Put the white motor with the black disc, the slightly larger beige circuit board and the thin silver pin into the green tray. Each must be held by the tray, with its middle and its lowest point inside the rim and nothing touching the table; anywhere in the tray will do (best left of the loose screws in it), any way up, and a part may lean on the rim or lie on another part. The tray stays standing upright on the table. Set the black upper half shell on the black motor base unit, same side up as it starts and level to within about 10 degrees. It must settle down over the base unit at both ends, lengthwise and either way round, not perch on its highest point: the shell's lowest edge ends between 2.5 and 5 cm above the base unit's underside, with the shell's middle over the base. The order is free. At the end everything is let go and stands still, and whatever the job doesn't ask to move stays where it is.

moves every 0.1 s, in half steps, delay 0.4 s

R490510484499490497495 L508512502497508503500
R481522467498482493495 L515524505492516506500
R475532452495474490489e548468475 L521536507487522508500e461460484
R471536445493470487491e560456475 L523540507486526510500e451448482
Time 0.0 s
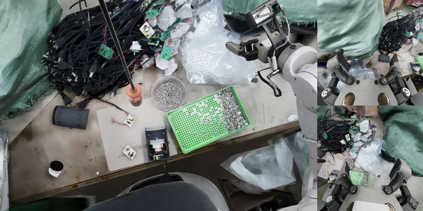C581 R555684331456560567584500554121e607692230 L392674284499556583600501500121e402686171

R484530459496478486495 L515534500489520509500
R480530456495476490492 L516536501487520507493
R473534447495470490492e536464486 L523540505486524510493
R480528458497478491495e539458489 L517530505489518509495e470462503
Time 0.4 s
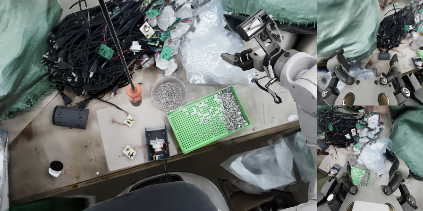C581 R550688324449563559575499566112e611690227 L395679286507561579599505488121e398682170

R480532456495478488491 L517530505489520507500e467458504
R473536447495470488492 L519538506486524510500
R478528457495476490495 L517532505489520507500
R478528457495478490491e525464506 L517528505491520508494
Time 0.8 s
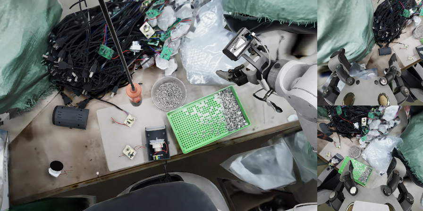C581 R546694315444568548562496578102e618684224 L400686286514568572596509472115e393677170

R473532447495472490492e529458509 L521536507488524511494e483476526
R478530455495476490495 L517530505489520509500e483474522
R478528457497476491491 L515528505489520509500
R472530449497470489492 L521536507489524509500
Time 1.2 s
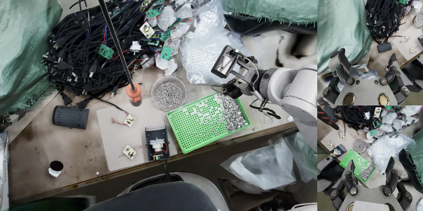C581 R541699306442573536548494588092e622680224 L403693287521574564590512457114e389671173

R477524459497476491495 L518530508492520506500
R477526461497476491491e508474528 L518530508489520507494e494486534
R471532453495468490492e503476537 L523538507486526510494e492480544
R480524464497476491495 L517528505489520509500
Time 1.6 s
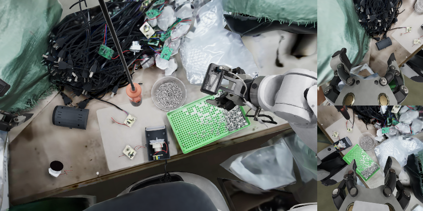C581 R536705296442578523530495595081e625674226 L407699288525581554581513443110e387668178

R477520467497478491491 L518528508489520509500
R468528456495468488492 L525538508486526510500
R474518471496478492495 L521528507492518506500e494478532
R469516473498480493493e482504536 L518526508492518506494e492472533
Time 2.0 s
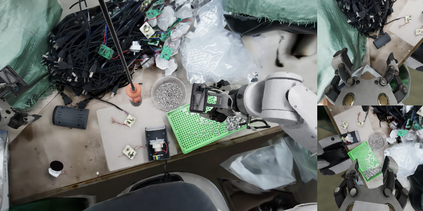C581 R531711287444582509511496599071e625671232 L411707289528586543570512429105e386667186

R462526461499472489493e470510547 L511536504486526512494
R473520473501478492500 L517528505489520507500
R466516475504482489500 L517522505492518506500
R458526468508478482500e452524546 L514530502489522509500e502478540
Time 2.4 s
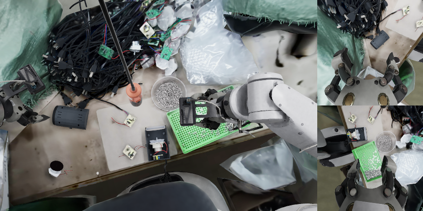C581 R526716280449586498494499600062e622673237 L416713290529590532558510419103e387666193

R453518464506480489500e461512544 L518526504489518507500e499470537
R455518469509478486500 L512524502491522510494
R451526470510476480500 L515530500488528511494
R451516470506480489500e450502551 L515526500489518507500
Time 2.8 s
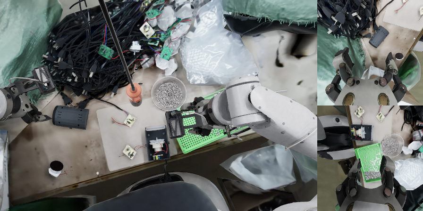C581 R521721274459591492479499598057e616676244 L418719290527594520544507410099e389664201

R455514477508478488500 L499532496493520515500e496430541
R448522479512476481500 L506548494496528518500e506442542
R457516482509482486500e440462571 L504536493498522514500
R457514484509478484500e426460567 L504532489498520514500
